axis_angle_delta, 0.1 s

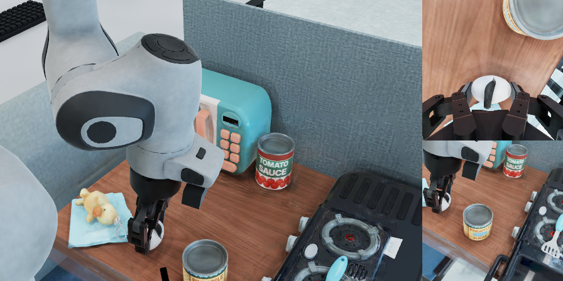R 282 39 27, -5 14 -99, -95 -31 1, 52. Camera -112 -348 613, 66 45 -60, 57 -82 0

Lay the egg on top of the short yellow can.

rotation: 0.03 -0.37 -0.93 0.1; gripper: 1.2
